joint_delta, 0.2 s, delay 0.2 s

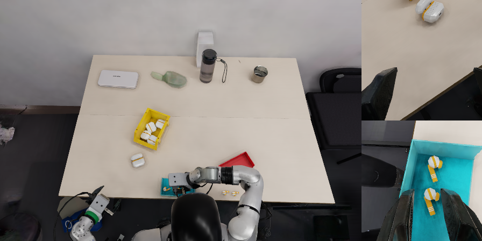R joints -78 -39 79 -16 63 41 17, 184 57 35, -15 64 -75, 99 7 -14, 28. L joints 29 42 43 -5 -23 -3 -63, 175 315 73, 75 -40 -53, -58 -78 -22, 82. Camera 49 33 998, 43 -2 -90, -6 -100 -1

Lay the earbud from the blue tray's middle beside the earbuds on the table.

R524512522530467473502499
